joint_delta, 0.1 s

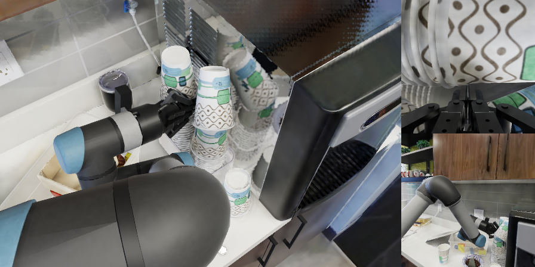R joints -198 -50 104 -200 -158 -60, 574 -290 248, 0 -98 -21, 5 -21 98, 1. Camera 145 -5 895, 46 -32 -83, -57 -82 0

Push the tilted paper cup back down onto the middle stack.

R504494509503496507499
